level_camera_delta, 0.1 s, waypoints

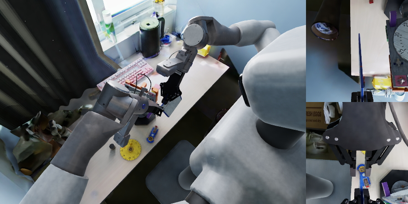R 49 532 325, -37 77 -52, -76 8 65, 4. L 25 523 295, 44 80 41, -76 8 65, 13. Camera 798, 0 85 52, 100 0 0

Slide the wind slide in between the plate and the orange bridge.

R500500500500499501496 L495486501506490478501
